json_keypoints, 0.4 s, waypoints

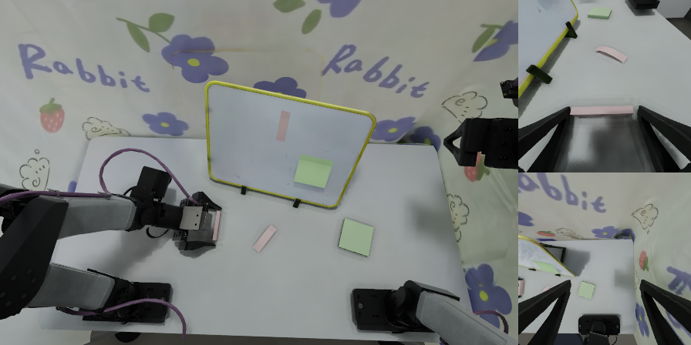R 270 -352 315, 48 1 -88, -2 -100 -2, 90. L 174 127 18, -7 -82 -57, -100 8 1, 89. Camera 60 0 708, 36 2 -93, 3 -100 -1
{"right": {"points": [212.0, -353.4, 420.0, 270.7, -297.3, 316.0, 268.7, -406.9, 313.5]}, "left": {"points": [181.7, 224.8, 87.0, 119.4, 131.2, 18.4, 227.7, 122.6, 17.7]}}

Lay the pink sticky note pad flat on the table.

{"left": {"points": [181.6, 225.1, 86.8, 129.7, 130.7, 17.7, 218.4, 124.4, 17.0]}}
